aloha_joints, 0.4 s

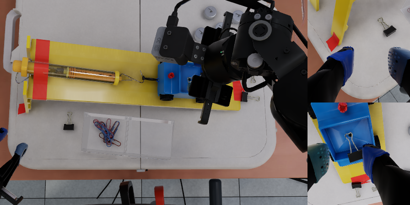R joints 52 31 -66 64 44 44 -46, 332 -93 116, 6 26 -96, 97 -24 -1, 31. L joints 19 -46 10 89 -27 -24 -1, 222 217 94, 61 -41 -68, -56 -83 0, 37. Camera 204 -35 638, 16 3 -99, 1 -100 -2
[0.337, -0.796, 0.179, 1.559, -0.475, -0.415, -0.011, 0.37, 0.914, 0.535, -1.158, 1.124, 0.762, 0.761, -0.795, 0.32]

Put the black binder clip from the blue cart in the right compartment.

[0.337, -0.796, 0.179, 1.559, -0.475, -0.415, -0.011, 0.37, 1.016, 0.559, -1.334, 1.057, 0.788, 0.773, -0.656, 0.32]
